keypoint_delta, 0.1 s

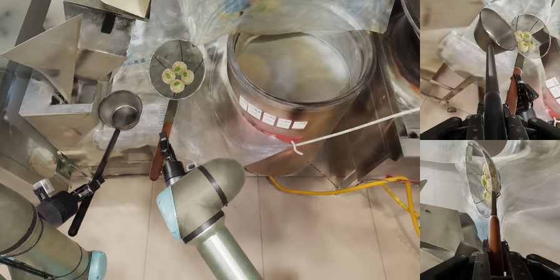R -191 1004 503, -30 -4 95, 12 99 8, 18. L -363 895 297, 38 61 70, 78 -61 11, 25. Camera 1681, -2 90 44, 100 2 0

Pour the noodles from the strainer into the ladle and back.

R510487499502514502498479499 L497496502483511500522482506
